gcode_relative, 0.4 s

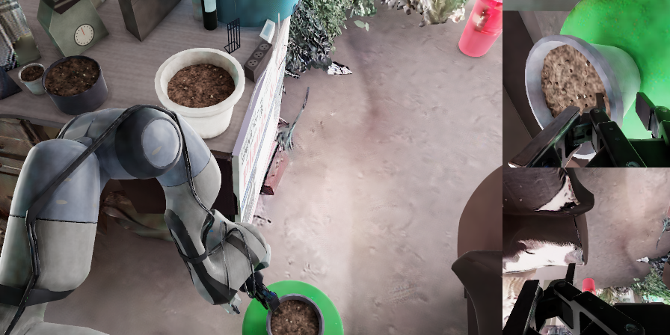R 348 -389 578, 49 0 -87, 1 100 1, 88. L 323 93 -22, -17 -59 -79, 30 73 -61, 38. Camera 48 36 1111, 49 21 -84, 39 -92 0

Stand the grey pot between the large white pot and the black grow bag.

T2 G91 G1 X-0.6 Y-1.7 Z-1.8 A0.1 B-0.1 C-0.1 S37.4
